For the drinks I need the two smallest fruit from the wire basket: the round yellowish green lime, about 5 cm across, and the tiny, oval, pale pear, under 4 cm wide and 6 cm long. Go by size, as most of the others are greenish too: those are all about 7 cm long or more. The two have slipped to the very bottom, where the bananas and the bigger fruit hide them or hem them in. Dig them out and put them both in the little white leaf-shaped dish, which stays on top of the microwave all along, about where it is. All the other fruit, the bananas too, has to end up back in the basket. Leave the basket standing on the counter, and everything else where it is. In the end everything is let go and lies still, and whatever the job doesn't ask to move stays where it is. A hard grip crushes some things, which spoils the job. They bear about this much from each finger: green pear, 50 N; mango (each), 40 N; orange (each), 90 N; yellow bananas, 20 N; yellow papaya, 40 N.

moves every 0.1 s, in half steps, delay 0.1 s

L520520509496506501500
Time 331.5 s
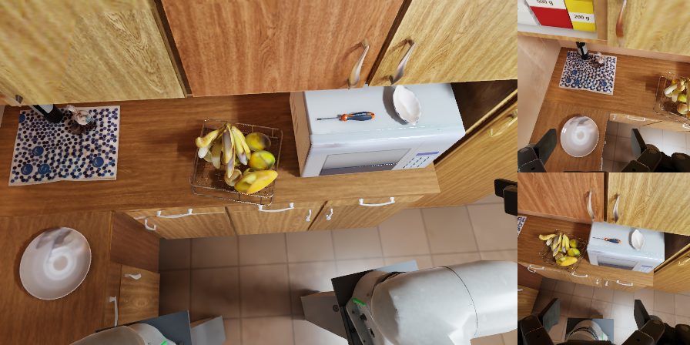C570 R584605287492587549598497521090e592629172 L356640293488587547598502521089e441583170

L543540518492510500500
L554550525489512502500
L548544524491512502500
Re480498497 L546544521489512502500
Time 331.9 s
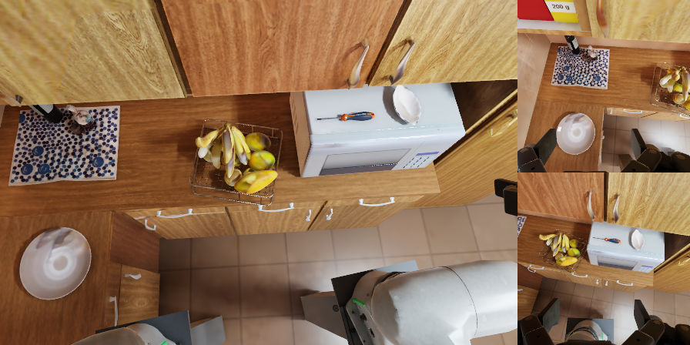C570 R584605287492587549598497521090e591629171 L366648297492590542599503512089e440582170

Re476498496 L548546524489512502500
L548546524491512502500
L548546524491512502500
L550546522492512500500
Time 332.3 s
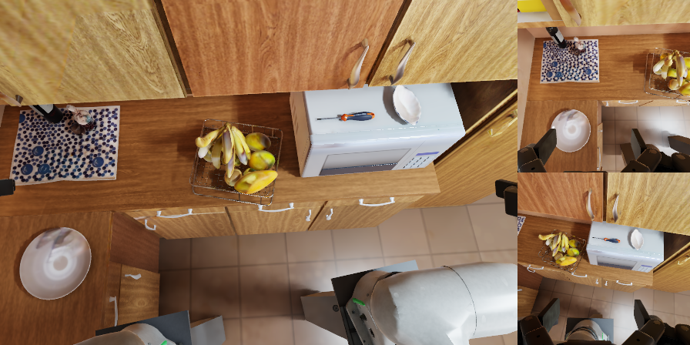C570 R584605287492587549598497520090e589629171 L375657301495593536600504504089e437580173

L550546524492512500500
Re480498497 L550546524494512501500
Re472496497 L550546524494512501500
L550546524494514501500
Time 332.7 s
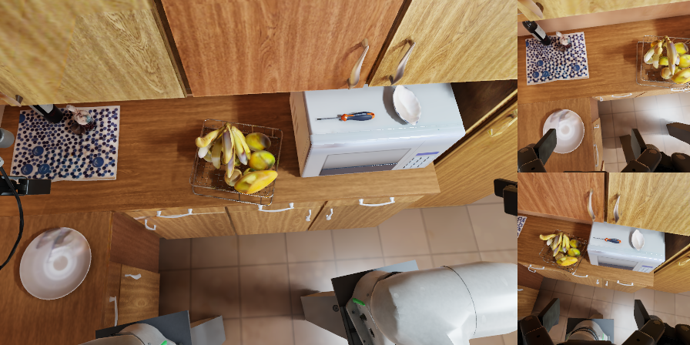C570 R584605287492587549598497521090e588629171 L387668305498595531600505493089e433577178

L550546524494514501500
L550546524494514501500
L552546523494514501500
Re480498499 L552546525494514501500
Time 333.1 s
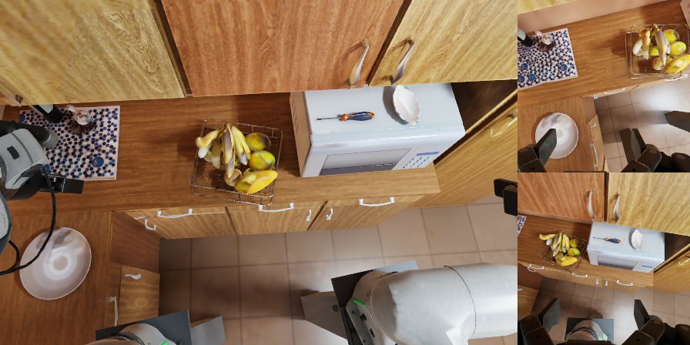C570 R584605287492587549598497521090e586629171 L396676309500597526598505483089e430573184

Re474498498 L550546524494514501500
L550544522496514499500
L552544523496514499500
L552546523496514499500
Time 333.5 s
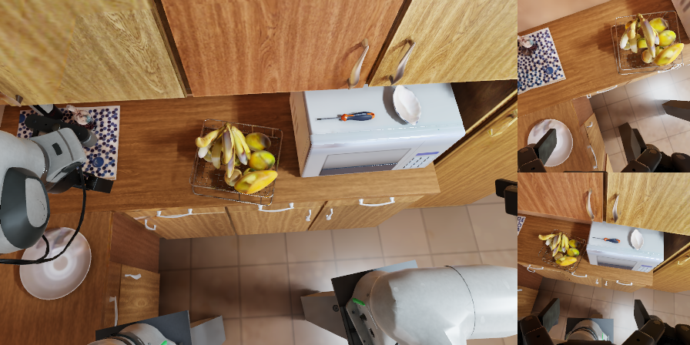C570 R584605287492587549598497520090e583628171 L408687314503598521596504471089e426569196

L552548523496514501500
Re478498499 L552546525496514501500
Re471498499 L552544525496516501500
L552544525498516501500
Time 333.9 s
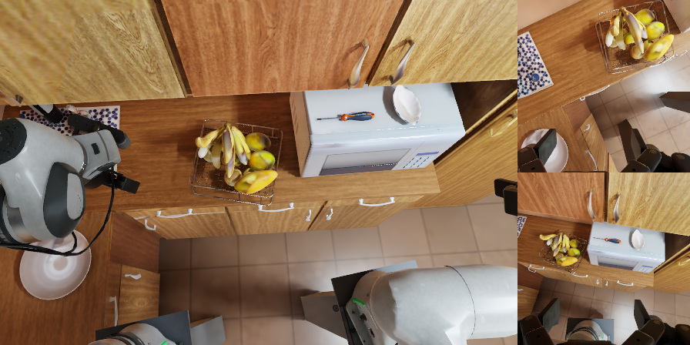C570 R584605287492587549598498521090e583628171 L418696317504598518592503462089e424567207

L552546523498516500500
L553546521498516500500
R486522515494494499500 L552544523498516501500
R475546529489488493500e495480505 L552544525500516502500
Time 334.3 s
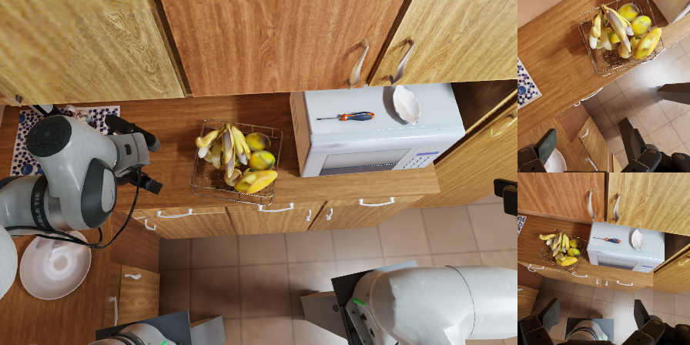C570 R583606288492587548598497522090e581627171 L428705321505599515587503451089e425566221

R468560540485484492500e494472507 L554546523500516502500
R468554538487486493500 L553546521501516502500
R470552532487486493500 L553546521501516502500
R469554534487484493500 L555544521501516502500
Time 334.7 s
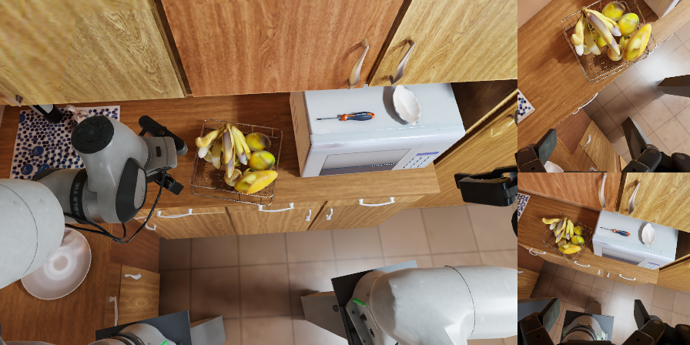C570 R577617294492592538595495532090e582623172 L439714325505599514580504441089e429567235

R469556534489482493500 L552546523500516502500
R469554534489482493500 L554546525500518502500
R468556531489484493500 L552546523501518502500
R470556532489484493500 L552546523501516502500
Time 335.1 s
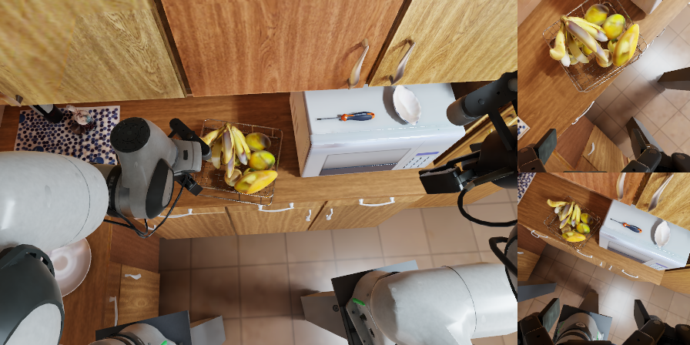C570 R571629301492595529589494545090e586616175 L450724329505599513572506431089e434571248

R472556532491482496500 L553546521500516502500
R470556530491482496500 L552546525500516502500
R470558530491480496500 L551546527500516502500
R470558530493480494500 L552548525500516500500
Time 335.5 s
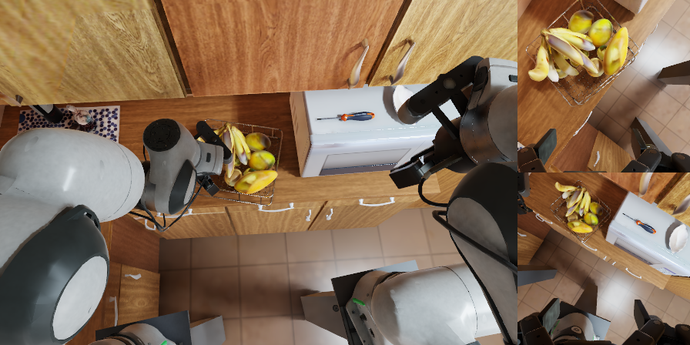C570 R564641307493597521582494557090e590607180 L461733333505599513563507423089e440578259

R470558530493480496500 L552546525500516500500
R471560528493480494500 L549548526500514500500
R471560528493480494500 L549548528500514500500
R471558528495480495500 L551548529498514500500
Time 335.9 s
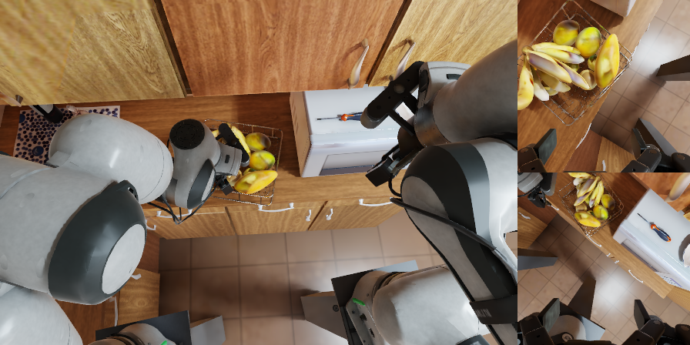C570 R558653313494599515572494569090e593597187 L471743337506599511554506416089e445586269

R474560525495478497500 L546550530498514500500
R474560525495478497500 L544550531496514499500
R474562525495478497500 L546550531497512497500
R472562524497476495500 L541556528497510497500
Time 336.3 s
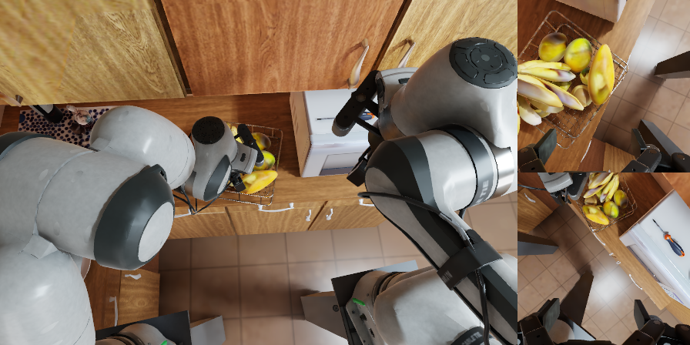C570 R552666317495599510560495580090e594587197 L481753342508599509545505411089e449595277

R474562523499476496500 L535560525497508497500
R474564523499476496500 L533562524497508497500
R475564521499476496500 L530564521499508498500
R475564521499474496500 L524566518499506498500
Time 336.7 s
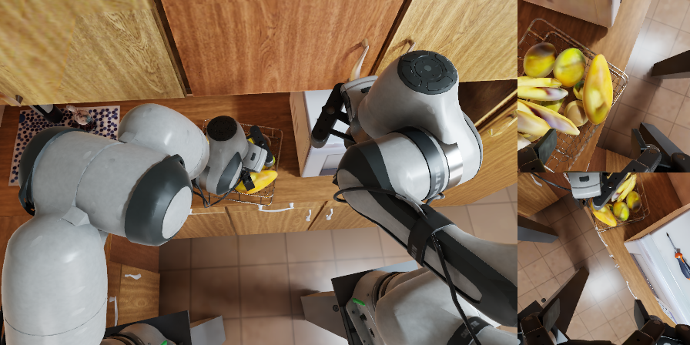C570 R546679321497600507544495590090e593578210 L488765347510599506540502408089e452607285

R477558517501476496500 L522564513
R487536511500486498500 L515540514
R489528510500490498500 L508526510498502500500
R491526510500488498500 L505522505
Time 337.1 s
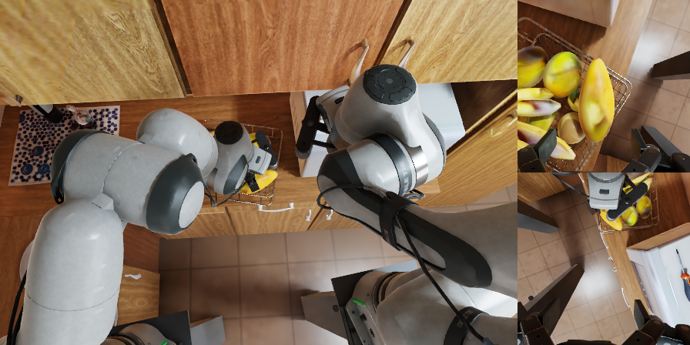C570 R541689324498600507530494595090e589572222 L492776349511599505538501407089e454618290

R489532512500488498500 L507528504
R491526510500492498500 L507526504
R494516507500494498500 L507518506
R497514505500494498500 L505512505
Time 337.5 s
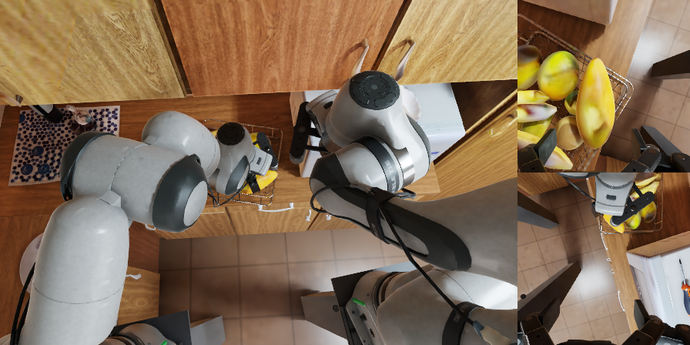C570 R538694325499600507522493597090e586569229 L493781350511599504537500407089e454622291

R498514508500494500500 L503512503
R498514508500494500500 L503512503
R497512505 L503512503
R497512505500496500500 L503514503
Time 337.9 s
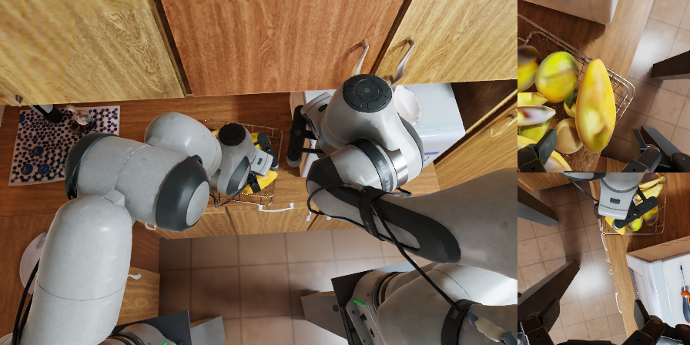C570 R538697326499600507518493598090e585568232 L493783350511599504537500407089e454624292

R501508504 L501508502
R503502505 L501504504
R503498503
R503498503
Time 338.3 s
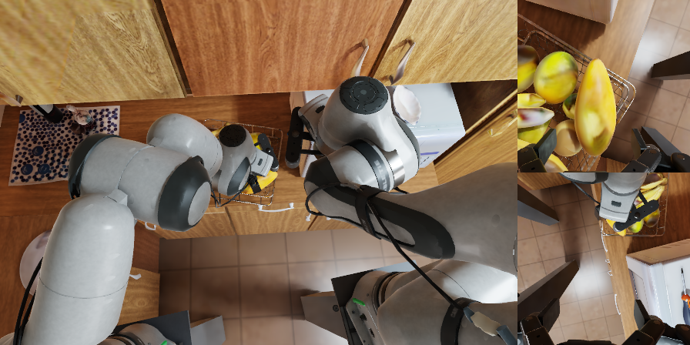C570 R537698326499600508517493598090e584568234 L493785350511599504537500407089e455626292

R506500501
R506500501
R504500501
hold
hold
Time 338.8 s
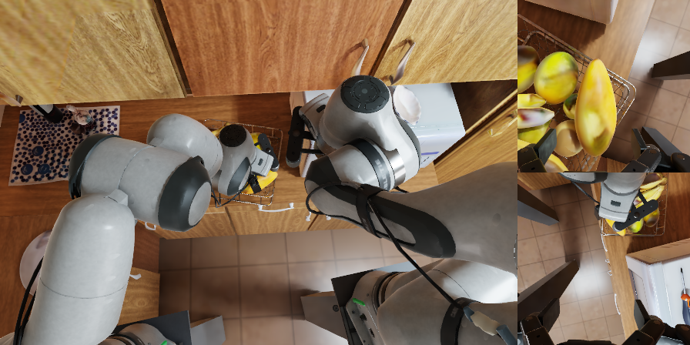C570 R537698327499600507517493598090e584568234 L493785350511599504537500407089e455627292

hold
L507528506
L512556509
L514570511
L508536508
L504520507
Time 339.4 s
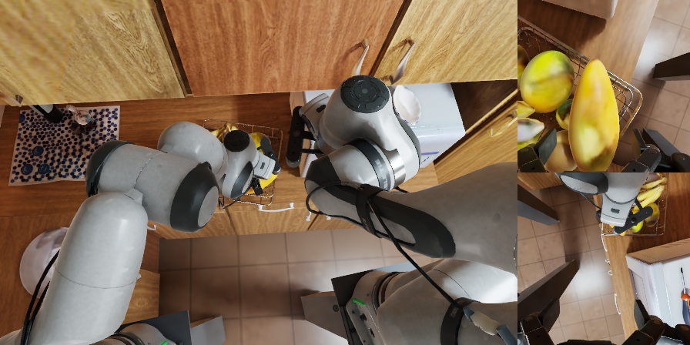C570 R537698327499600507517493598090e584568234 L495795351511599504537500407089e457636294

L503520505
L506534501
L505532503
L505516505
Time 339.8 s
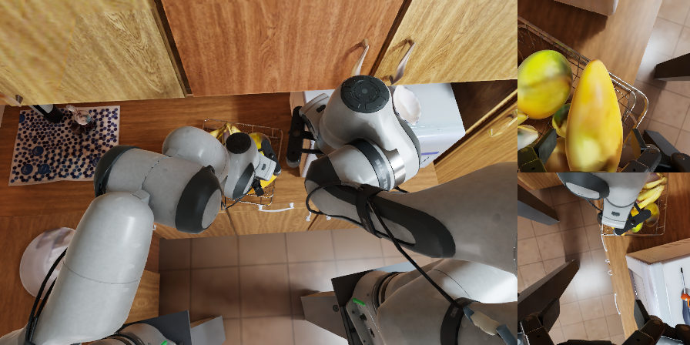C570 R537698327499600507517493598090e584568234 L496800352511599504537500407089e457641294

L501510504
L502512500
L502516500
L502516500
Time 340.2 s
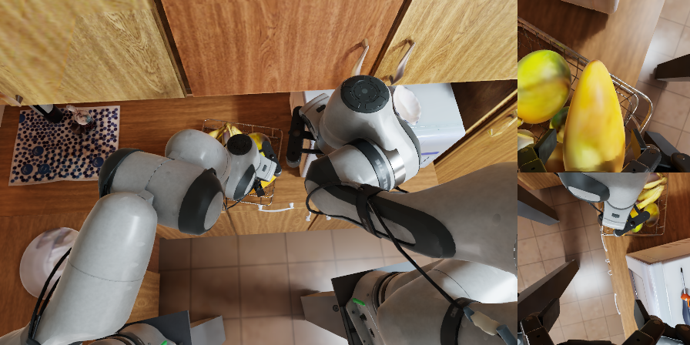C570 R537698327499600507517493598090e584568233 L497803352511599504537500407089e458644294

L501514502
L501510502
L501504502
hold
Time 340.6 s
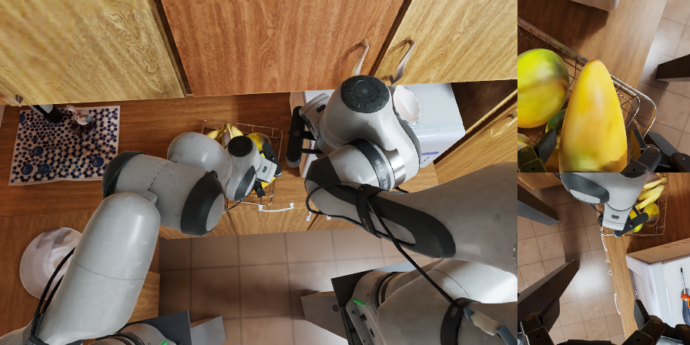C570 R537698327499600507517493598090e584568233 L497806353511599504537500407089e458647294

hold
hold
L500498500499500498481
L500498500499500498481
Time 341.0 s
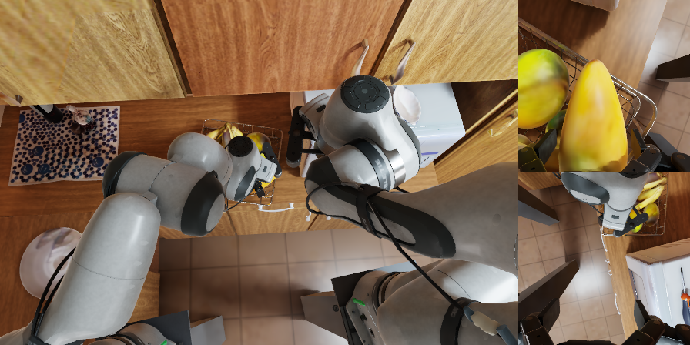C570 R537698327499600507517493598090e584568233 L497806353511599504537500407088e458647294

L500498498499500498483
L500500498500502500494
hold
hold
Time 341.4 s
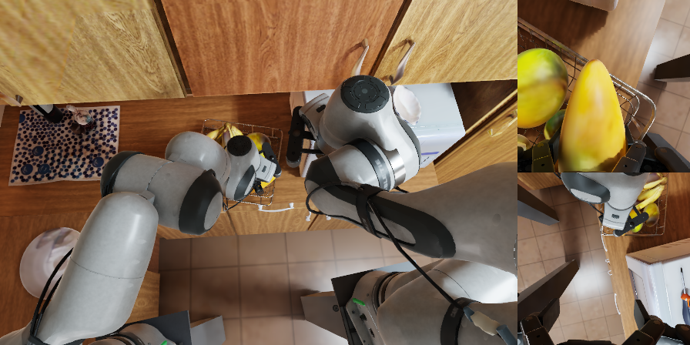C570 R537698327499600507517493598090e584568233 L497806352512599504537499407070e457647294

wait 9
L500498500500500500495
L500498500500500500495
L500500500500500500495
hold
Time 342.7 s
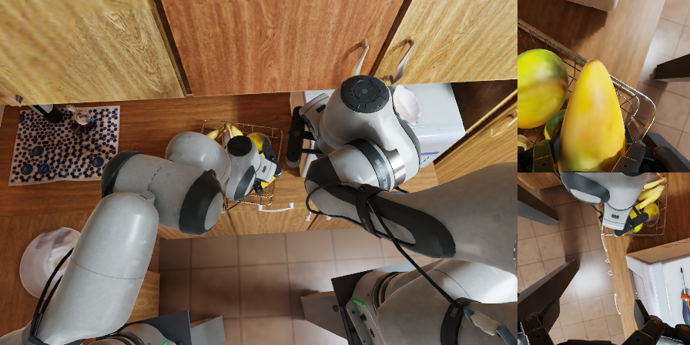C570 R537698327499600507517493598090e584568233 L497805352512599504536500407068e457647294

hold
hold
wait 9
R500500500500500500477 L500482500
R500500500500500500477 L500462500
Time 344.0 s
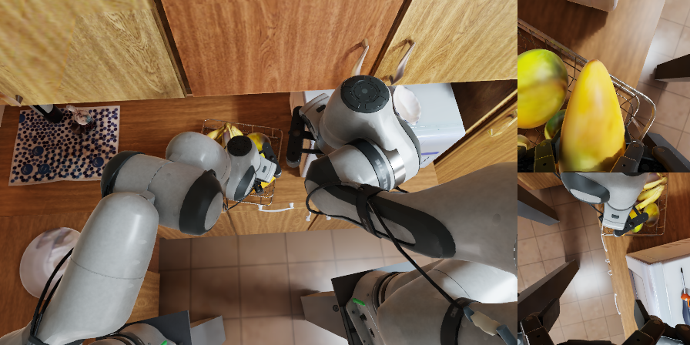C570 R537698327499600507517493598088e584568234 L497805352512599504537500407067e457646294

R495510503500496498480 L498434500
R490520506499492498491 L495416497
R490524508500492500500 L494434492
R491520510500492500500 L490440491499498498500
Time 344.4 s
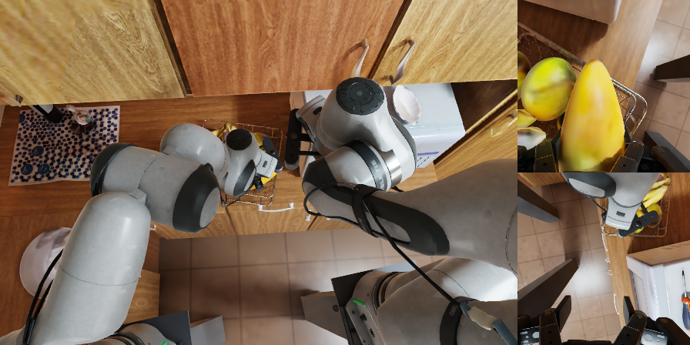C570 R536700327500600507514493599067e583567236 L497794353512599505536500407066e457636294

R492518508500492500500 L490436491
R488522505500492500500 L486420490501500496500
R483532512500488500500 L470422489501502494500
R480540514500484498500 L455438483502500492500
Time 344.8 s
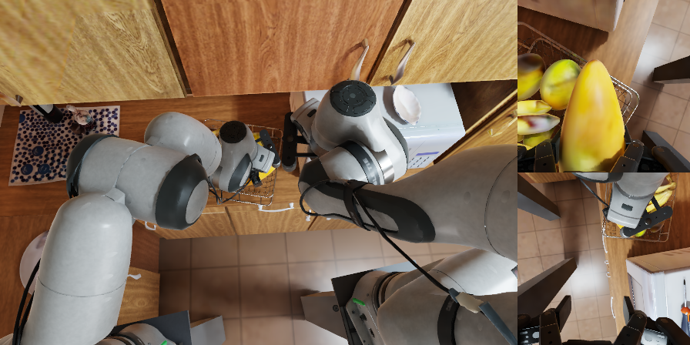C570 R534704328499600507507493599067e580566242 L495781353513599505537500407066e452625293

R480542514500484498500 L446450487502500492500
R477550517502480500500 L441460488502502492500
R471556518502476500500 L443468489500502492500
R468566521502474499500 L433478488500500492500
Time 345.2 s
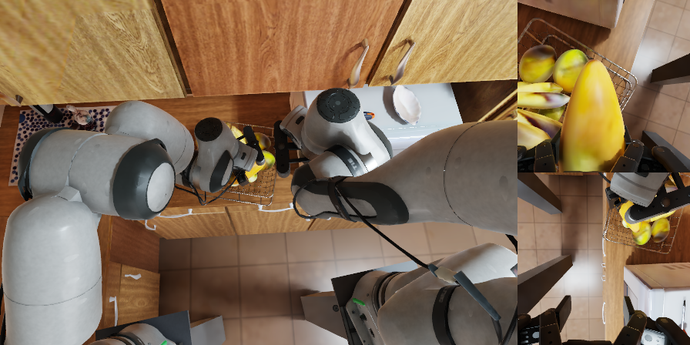C570 R530713330499600508493492599067e573566254 L484773351518598506537499407066e441616292

R465568525502474499500 L426482491502500492500
R468564523504474499500 L430480492502500492500
R468564521504476499500 L435482489502500492500
R466564521506476499500 L432486490502502492500
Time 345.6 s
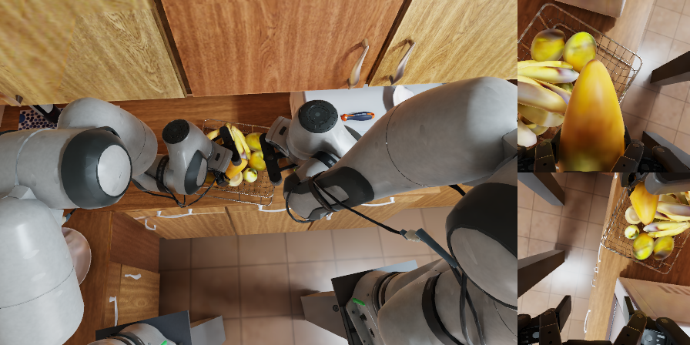C570 R524726334499600509474491596067e563570271 L469771350523597507538498407066e426613292

R466564523506476499500 L430486492502502492500
R466566521506476499500 L432488490500502492500
R466564521508476500500 L436490491500500492500
R464564522510476500500 L442492492502500492500
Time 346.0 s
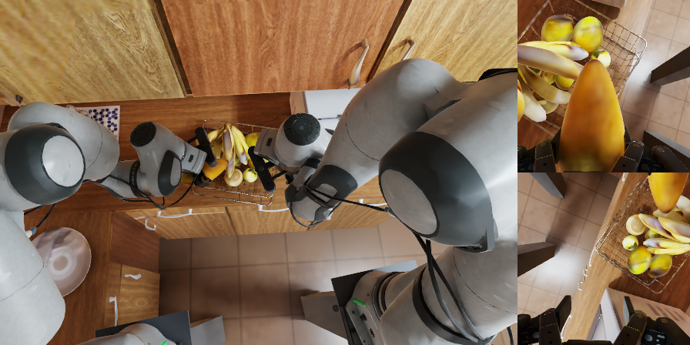C570 R517739338497599513457487589067e553578285 L454770349528596508537497407066e410613290

R464564520511476498500 L444492493502502492500
R464564522513476499500 L468492495
R464564522515478499500 L493492496
R466564521515478499500 L513492497
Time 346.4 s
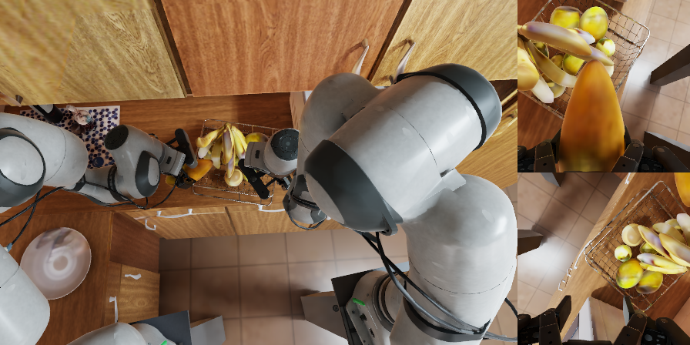C570 R510752342494598520442481579067e536590290 L444770348531594509537496407066e398614287

R470566522513480499500 L513492497
R471564526511482498500 L498494500
R474566525511482498500 L495494497
R474566525509484496500 L503496497
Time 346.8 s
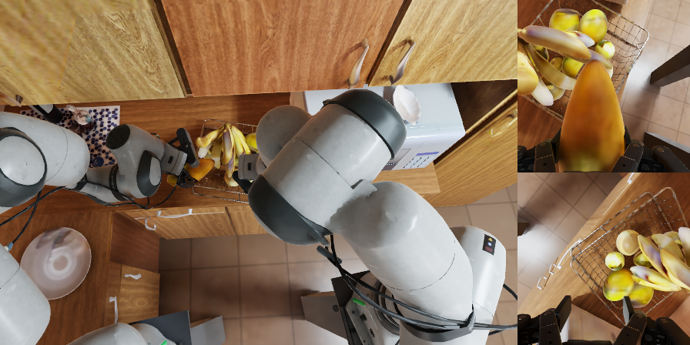C570 R503765345492596526432476569067e519606290 L445769348532594509537496407066e399614287

R474568523509488496500 L507496497
R476566525509488496500 L502498500
R478566525509488498500
R482566523505492497500
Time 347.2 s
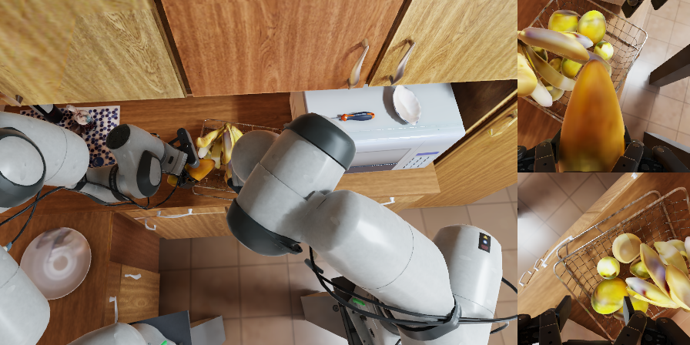C570 R498778350492595531425474561067e510621290 L445769348532594509537496407066e399613287

R482560523505494497500
R488542518502494499500
R493534513
R495530511502496499500
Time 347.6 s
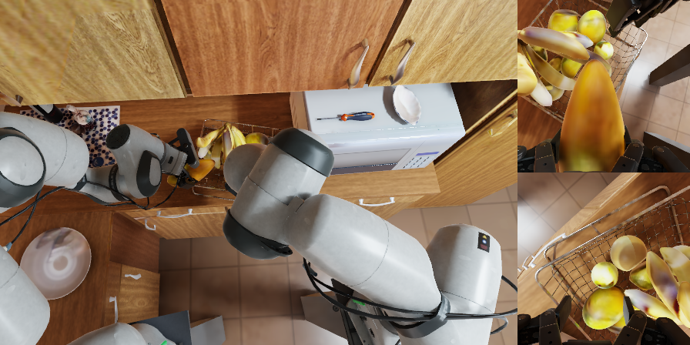C570 R495789353492594533422474557067e507633290 L445769348532594509537496407066e399613287

R493530513
R494528507
R495520505
R499516506
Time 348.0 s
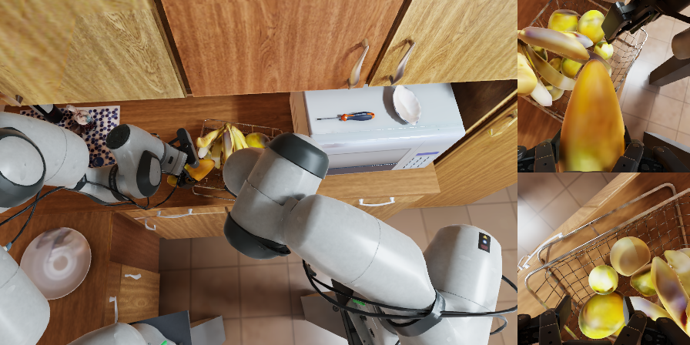C570 R494794355492594534421474556067e507639291 L445769348532594509537496407066e399613287

R499516506500498498500
R499518506
R497518505
R497514503
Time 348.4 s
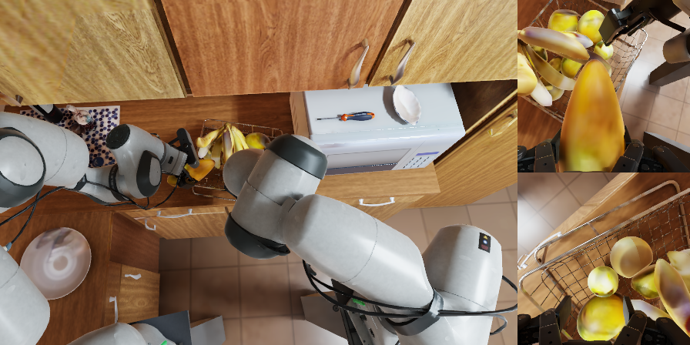C570 R494796356493594534421474555067e507641291 L445769348532594509537496407066e399613287

R500508502
hold
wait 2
R497530512
R493552519
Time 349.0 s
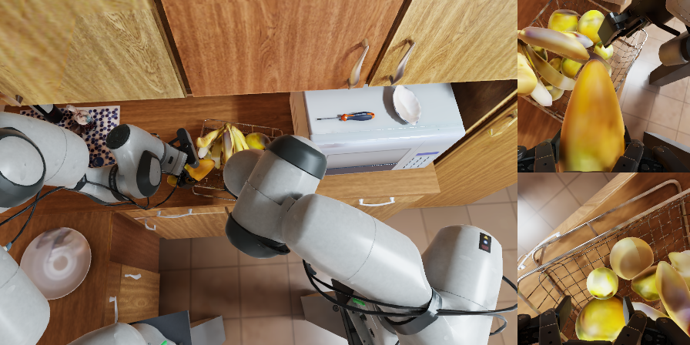C570 R494798356493594534421474555067e507643292 L445769348532594509537496407066e399613287

R491560522
R493532513
R495520511
R496522507
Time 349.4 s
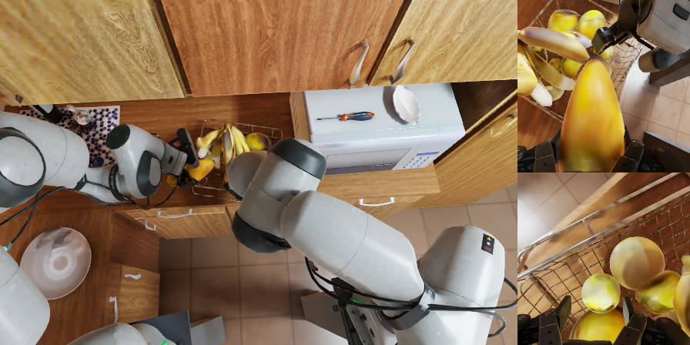C570 R493807360493594534421474555067e509652295 L445769348532594509537496407066e399613287

R496530509
R496522507
R496514507
R497512505
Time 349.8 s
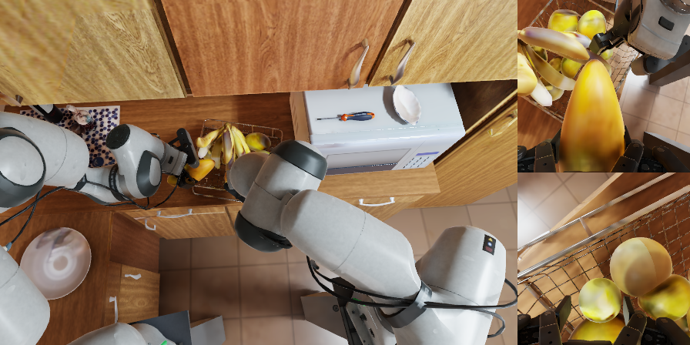C570 R492811361493594534421474555067e510656296 L445769348532594509537496407066e399613287

R499516506
R499516506
R499516506
R497512503
